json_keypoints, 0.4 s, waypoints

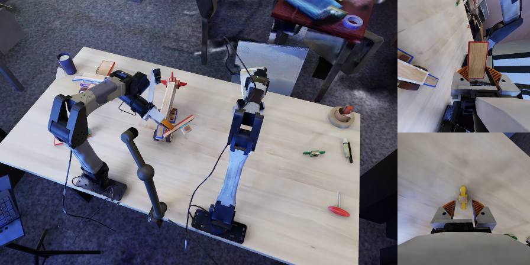R 507 -228 38, 14 8 -99, 49 -87 -1, 58. L 228 28 220, -20 -91 -37, -40 -27 88, 63. Camera -246 -248 1037, 51 17 -85, 32 -95 0
{"right": {"points": [490.8, -238.6, 156.7, 488.1, -194.5, 38.6, 526.2, -262.4, 38.0]}, "left": {"points": [251.8, 136.9, 264.1, 211.1, 17.0, 255.8, 244.2, 39.4, 183.2]}}

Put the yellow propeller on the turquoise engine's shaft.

{"right": {"points": [493.3, -236.6, 140.2, 491.4, -192.4, 22.1, 530.0, -259.6, 21.8]}, "left": {"points": [251.8, 136.9, 264.1, 219.2, 22.4, 238.1, 236.1, 33.9, 201.0]}}
